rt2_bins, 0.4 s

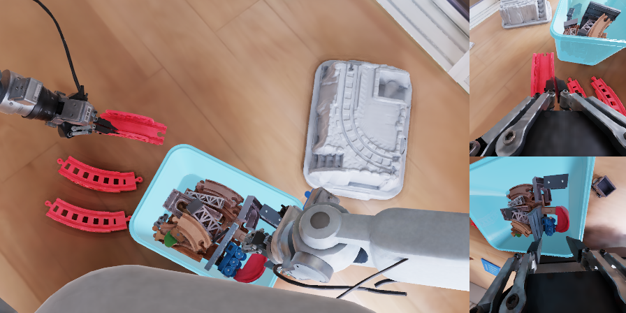R 184 -23 168, -9 29 -95, -36 -90 -24, 51. L 390 301 144, 2 -69 -72, -100 5 -8, 3. Camera 107 4 1203, 25 4 -97, 17 -99 0

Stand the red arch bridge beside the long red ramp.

0 125 140 96 129 129 126 126 116 143 90 122 141 133 255
